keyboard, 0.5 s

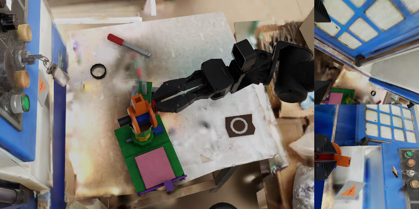R 4 818 328, -91 -1 -41, -41 2 91, 14. L -209 511 -73, -32 84 44, 81 0 59, 108. Camera 1039, 0 93 37, 100 0 0

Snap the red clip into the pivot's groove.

R> d1 f3 e1 j1 x14
